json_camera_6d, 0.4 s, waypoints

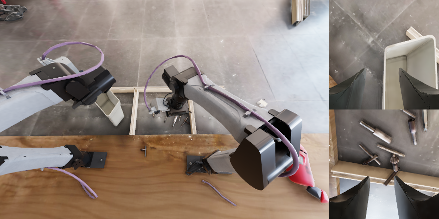R 74 11 562, -14 44 89, -22 -88 41, 33. L -349 -75 486, -66 -32 68, 68 -63 37, 45. Camera 618, -2 -39 -92
{"right": {"position": [0.074, 0.011, 0.562], "rotation": [-0.965, 0.142, -0.220, -0.224, -0.885, 0.409], "gripper": 0.033}, "left": {"position": [-0.349, -0.075, 0.486], "rotation": [-0.314, -0.709, -0.631, 0.683, -0.631, 0.369], "gripper": 0.045}}

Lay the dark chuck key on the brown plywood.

{"right": {"position": [0.100, -0.017, 0.579], "rotation": [-0.929, 0.222, -0.295, -0.327, -0.865, 0.380], "gripper": 0.030}, "left": {"position": [-0.349, -0.075, 0.487], "rotation": [-0.314, -0.710, -0.631, 0.683, -0.630, 0.370], "gripper": 0.046}}
